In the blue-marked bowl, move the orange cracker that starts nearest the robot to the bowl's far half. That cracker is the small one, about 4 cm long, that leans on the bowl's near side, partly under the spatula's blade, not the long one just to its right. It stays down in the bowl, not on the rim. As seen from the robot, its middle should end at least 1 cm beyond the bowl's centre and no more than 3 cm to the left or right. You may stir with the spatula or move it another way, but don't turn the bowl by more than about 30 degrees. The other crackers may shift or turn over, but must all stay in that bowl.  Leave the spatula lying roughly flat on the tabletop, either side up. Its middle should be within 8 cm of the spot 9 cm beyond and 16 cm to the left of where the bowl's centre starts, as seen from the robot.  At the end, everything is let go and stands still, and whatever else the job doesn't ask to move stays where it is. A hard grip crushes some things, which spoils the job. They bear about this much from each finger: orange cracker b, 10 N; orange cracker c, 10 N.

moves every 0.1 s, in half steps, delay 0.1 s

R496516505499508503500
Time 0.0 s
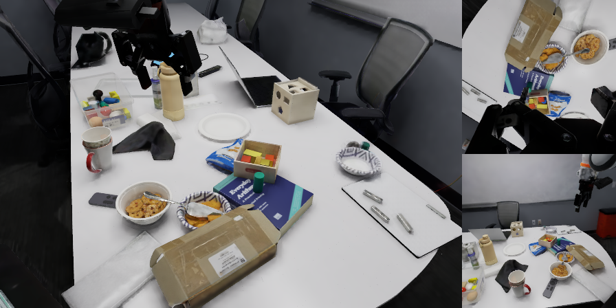C537 R477555370515598510411509544088e405462265

R492534510499514503500
R487560517498526508493
R484580527499534510493
R487568525498530508494
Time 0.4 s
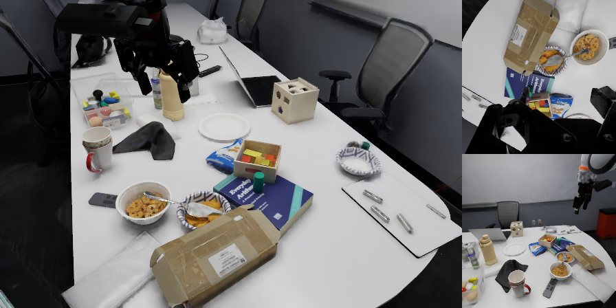C537 R476561371513599508415507552081e406462268

R488574526498532508495
R487576529499536510494
R490566525500532507494
R488574526501534509495
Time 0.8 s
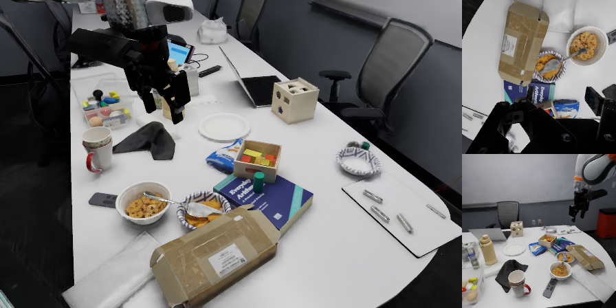C537 R473572374510599504424505564075e411460276

R487580529499538510495
R490568525501534509500
R488574526499536510495
R487578529499538510495
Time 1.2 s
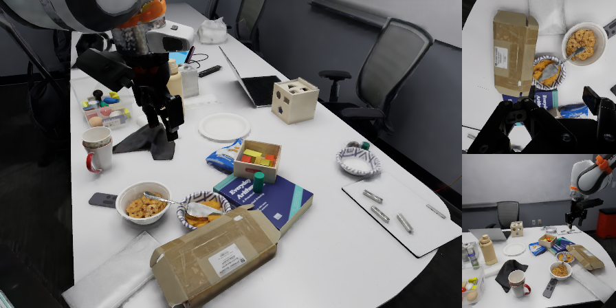C537 R471583377506600502435502576069e416460284

R491566527498534508495
R490572532499534510494
R489576535499538510494
R492566533499534510495
